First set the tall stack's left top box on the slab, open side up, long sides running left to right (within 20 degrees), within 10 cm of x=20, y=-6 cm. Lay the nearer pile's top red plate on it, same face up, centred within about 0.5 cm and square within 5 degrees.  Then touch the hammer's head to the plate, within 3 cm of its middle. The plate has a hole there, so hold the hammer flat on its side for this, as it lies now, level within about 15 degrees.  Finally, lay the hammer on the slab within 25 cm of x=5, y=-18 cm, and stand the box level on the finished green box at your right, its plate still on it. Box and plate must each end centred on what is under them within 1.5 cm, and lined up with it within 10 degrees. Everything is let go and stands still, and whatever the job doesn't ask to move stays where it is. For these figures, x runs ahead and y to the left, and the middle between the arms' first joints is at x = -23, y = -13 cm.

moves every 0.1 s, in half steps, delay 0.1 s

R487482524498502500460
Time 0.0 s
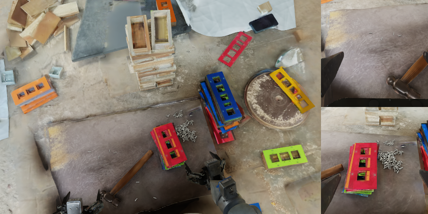C565 R529743316468560573592501540101e593667182 L433742284492559580600503509102e445667142

R472462549498504500460
R454434576500506500460
R450428584498506500473e490572580
R445422589500506502485e492576598
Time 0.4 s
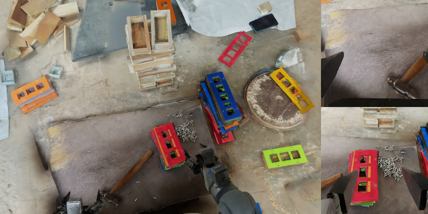C565 R524737326472563572593501536056e590675189 L433742284492559580600503509102e445667142

R448424587500504500493
R446426585500504500500
R448424587500504500500
R450426588499502494500e577494746
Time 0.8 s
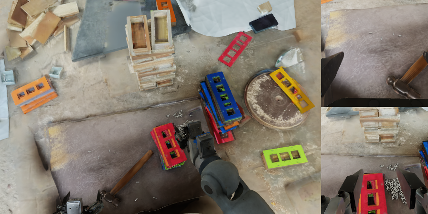C565 R514723342475565571595503531046e593687217 L433742284492559580600503509102e445667142

R449424590501502494500e524488717
R449426590501502496500
R451428590500504498500
R458440579500506498500
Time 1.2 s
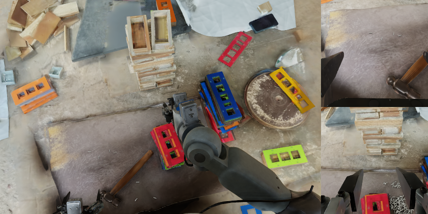C565 R504710359478568570596502528046e599685258 L433742284492559580600503509102e445667142

R463450570500506498500e461474611
R465464562e465472593
R471468564498504498500
R469478561496506499500
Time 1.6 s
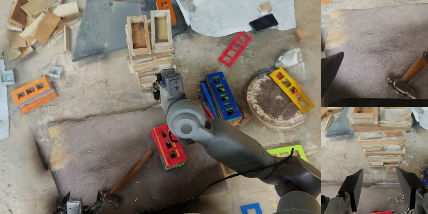C565 R496701373481568570597501525046e591681280 L433742284492559580600503509102e445667142

R465482560e460472569
R469490563496504497500e468462569
R471492564496506497500
R469496565498506498500
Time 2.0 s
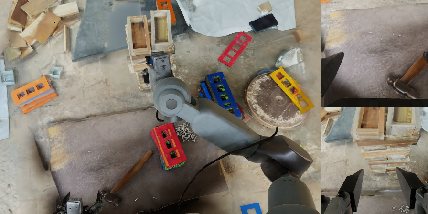C565 R489697385483570569597501522046e582676293 L433742284492559580600503509102e445667142

R467504563496506497500e462462556
R469506563496506497500e468452559
R471502565498506498500
R467506561496504499500
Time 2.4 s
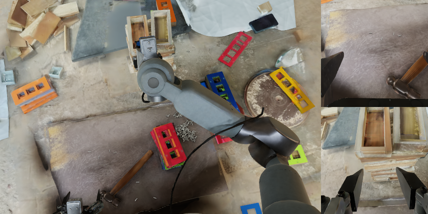C565 R482697397487572568598501518046e573670303 L433742284492559580600503509102e445667142

R469508561496504499500e458456545
R473506564496506497500e460446547
R475504564496506497500
R482504539
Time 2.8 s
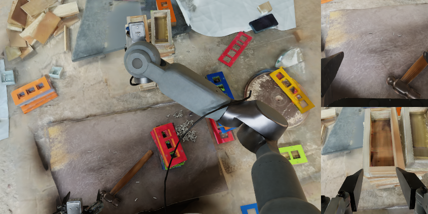C565 R475699409489574567599501516046e564662311 L433742284492559580600503509102e445667142

R489504535498504498500
R485504536e478452530
R479502534498502500500e479442533
R496498530
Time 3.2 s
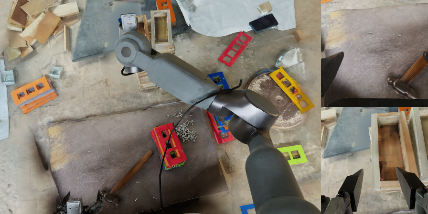C565 R470700416490575565599501514046e558656316 L433742284492559580600503509102e445667142

R497502524500504498500
R489504516e485466515
R491500516e490460518
R498496520500502498500
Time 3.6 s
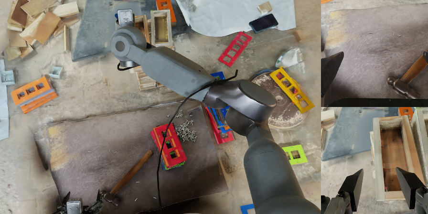C565 R468700420491575565599501513046e555650319 L433742284492559580600503509102e445667142

R498500518
R491502513
R493500513e489468512
R498500510e495464513
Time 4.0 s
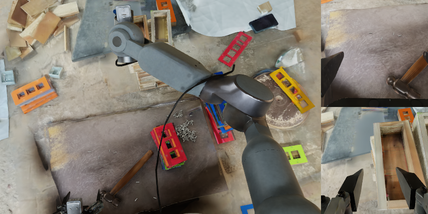C565 R467700423492576565599501512046e553646320 L433742284492559580600503509102e445667142

R504494509
R507498505
R504500503
hold
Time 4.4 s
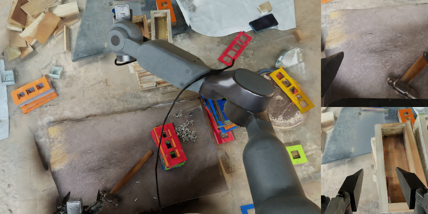C565 R467700424492575565599500512046e552643322 L433742284492559580600503509102e445667142

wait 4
R500520512
R499540524498498500500
R503548527
R504544523498498498500
R503534517
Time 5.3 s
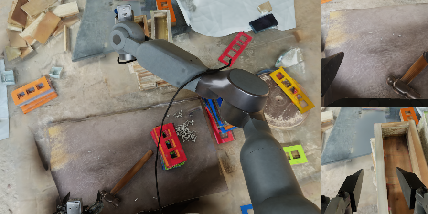C565 R467706429491576565599501513046e550643322 L433742284492559580600503509102e445667142

R500528512e485488503
R498524512e483484505
R499516514
R500514510
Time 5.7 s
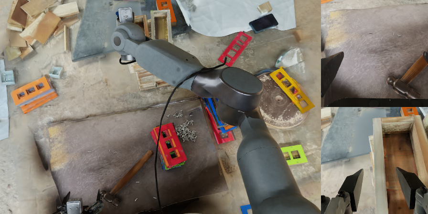C565 R467711432491576564599501513046e547641322 L433742284492559580600503509102e445667142

R498512508
R496512507
R496514507
R497514505
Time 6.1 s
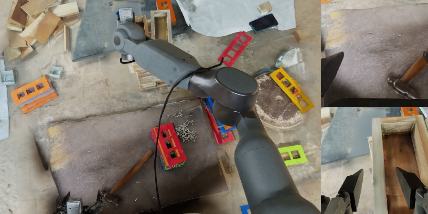C565 R467714434491576565599501513046e544641322 L433742284492559580600503509102e445667142

R498508502
R498506500e497492504
R496504497e500490502
hold
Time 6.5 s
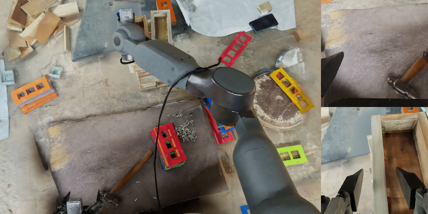C565 R467715434491576564599501513046e543641322 L433742284492559580600503509102e445667142

hold
hold
hold
hold
R498500500500500500460
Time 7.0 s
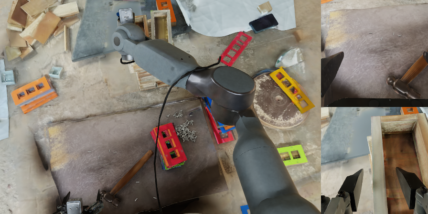C565 R467715435491576565599500513046e543640322 L433742284492559580600503509102e445667142

R498500500500500500460
R500500500500500500466
R502500500500500500485
R502500500500500500486
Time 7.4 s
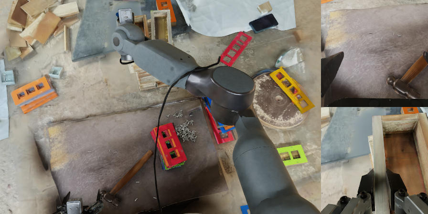C565 R467715434491576565599500513014e543640322 L433742284492559580600503509102e445667142

R500500500500500500486
R500500500500500500486
R500480498
R501458494
R499434473
R497424454
R491436453
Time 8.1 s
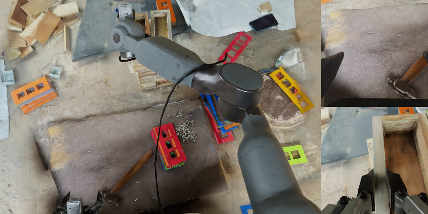C565 R468707431493576564599500512014e548638323 L433742284492559580600503509102e445667142

R487448461
R494472480
R497486495
R500494502
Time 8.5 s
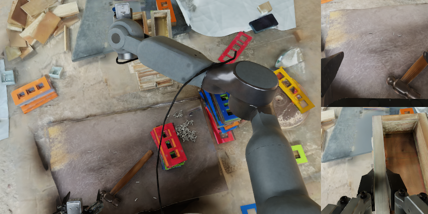C565 R467700424491576564599500514014e554637324 L433742284492559580600503509102e445667142

R502496502
R502496502
R502496502
R502496502
R502496502
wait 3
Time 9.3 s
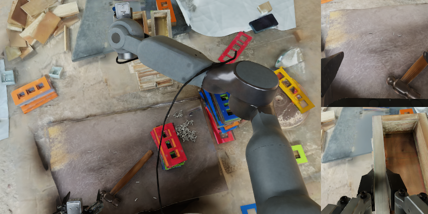C565 R467699424491576564599500513014e555637323 L433742284492559580600503509102e445667142

hold
R495500474500492500490
R490500447500484500490
R486504428500478500490
R481506423500476500490
R481506421500476500490
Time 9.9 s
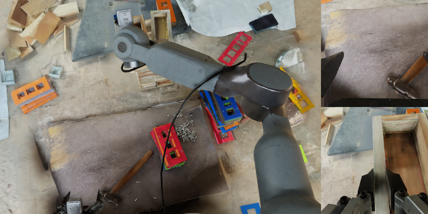C565 R466698415485575564597500523014e562637323 L433742284492559580600503509102e445667142

R479506420498474500490
R479506420498474500490e544486495
R483504423500476500490e540482496
R485502423500476500490
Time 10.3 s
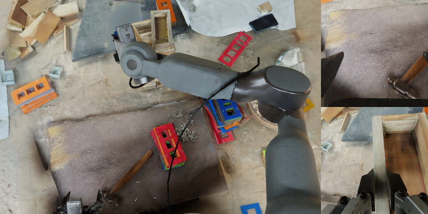C565 R463699399474576560592500539014e572637321 L433742284492559580600503509102e445667142

R483500423500476500490
R483502423500476500490
R483506421498476500490
R485512422498476500490e527480495
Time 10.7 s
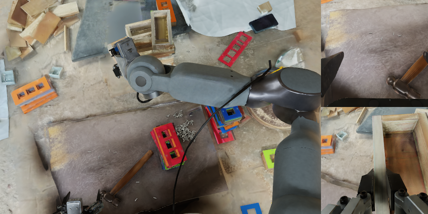C565 R460698384465575556585500553014e580635320 L433742284492559580600503509102e445667142

R485514423498476500490e526478495
R488520428500474498490
R488526430500472500490
R491540431498472500490
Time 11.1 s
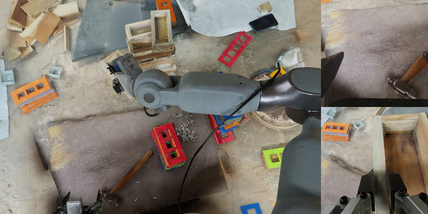C565 R457701370455575549574500568014e585632318 L433742284492559580600503509102e445667142

R493550435498474498490e515490495
R493558444498476498490e509488498
R495560452498476500490
R499566463498476500490
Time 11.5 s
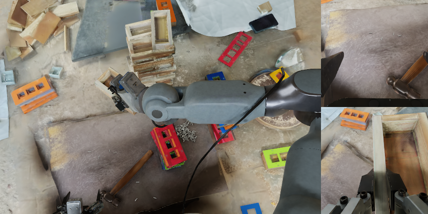C565 R455710357447575540559500580014e588631317 L433742284492559580600503509102e445667142

R500574469498478498490
R503576476498480498490
R500576478498482500490
R500576478498482500490
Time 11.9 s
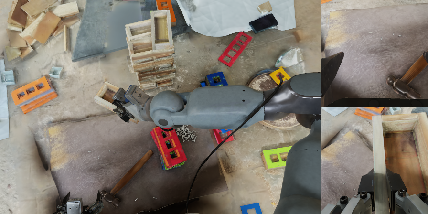C565 R455723351441575531545499589014e588634316 L433742284492559580600503509102e445667142

R499576475496480497490
R498576477496480497490
R500574482498480500490
R502578480498482498490
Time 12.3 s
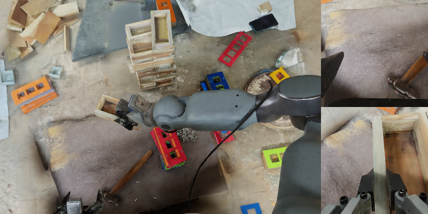C565 R455737345437575521531500595014e585637317 L433742284492559580600503509102e445667142

R502578480498482498490
R498574477500480500490
R502576480500480498490e477540493
R502578480498480498490e475542493
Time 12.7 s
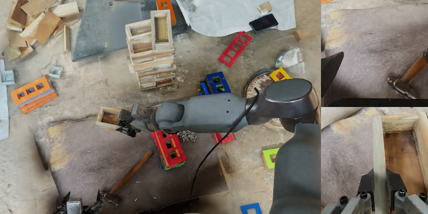C565 R455751341435575512517499599014e581642317 L433742284492559580600503509102e445667142

R498574481498482500490
R501574486498482500490
R503574484498480498490
R505550493500488498490
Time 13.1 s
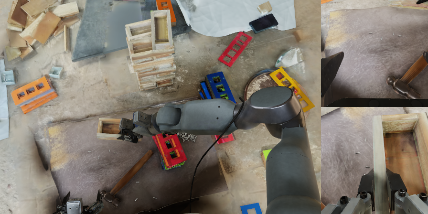C565 R454765336434575501502500600014e575649316 L433742284492559580600503509102e445667142

R502542498
R501544496
R502546490
R502534492
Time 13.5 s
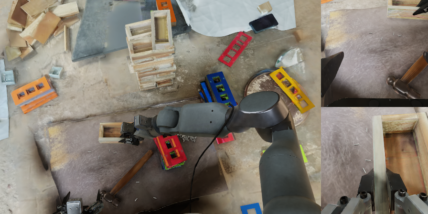C565 R455774335434575499498500600014e570654315 L433742284492559580600503509102e445667142

R501526496e494524489
R499524496e494522489
R499522496
R499518496
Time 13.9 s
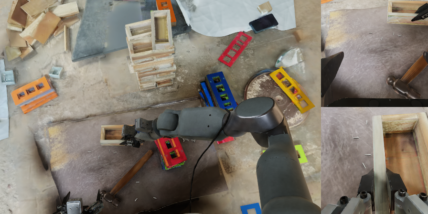C565 R455778335434576499498499600014e568658313 L433742284492559580600503509102e445667142

R499516496
R499518496
R499518496
R499514496
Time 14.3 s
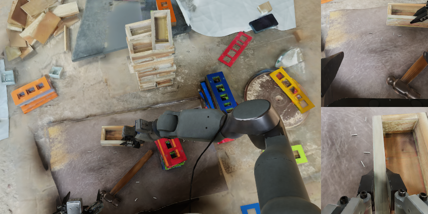C565 R455781335434575500499499600014e567659313 L433742284492559580600503509102e445667142

R501508494
R499504494
R499502494
R499502494
R499504494
R499502496
R499502496
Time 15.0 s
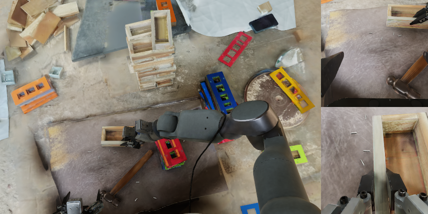C565 R455782335434576499499500600014e566660312 L433742284492559580600503509102e445667142

hold
hold
R500508500
R500514500
R502518500
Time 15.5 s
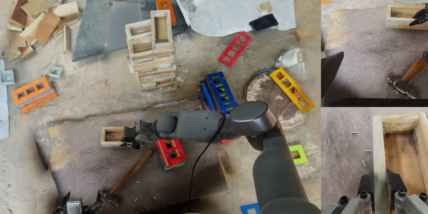C565 R455783335434575499498500600014e566661312 L433742284492559580600503509102e445667142

R502516500
R502516502
R502516500
R502512500
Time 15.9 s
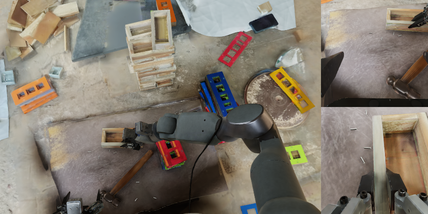C565 R455786335434575499498500600014e564663311 L433742284492559580600503509102e445667142

R502506500500500498532
R502502502500500500532
R500500502500500500526
R502502502500500500509
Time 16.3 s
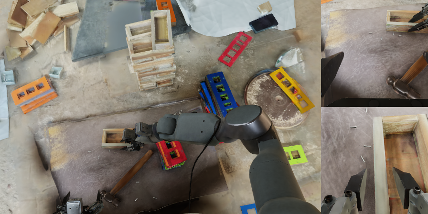C565 R455787335434575499498500600040e563663311 L433742284492559580600503509102e445667142

hold
hold
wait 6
R500466500
R500434500
